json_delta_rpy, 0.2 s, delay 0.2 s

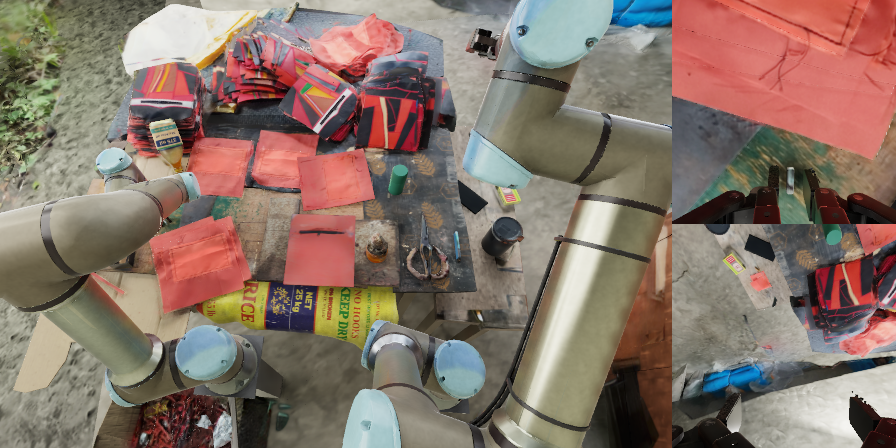R 423 -273 660, 72 -26 -64, 33 94 -1, 87. L 420 576 16, 0 0 -100, -70 71 0, 22. Camera -118 -14 1054, 48 3 -88, 6 -100 0

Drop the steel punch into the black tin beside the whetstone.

{"right": {"grip": 1.00}, "left": {"position": {"x": 0.2, "y": 0.1, "z": -1.3}}}
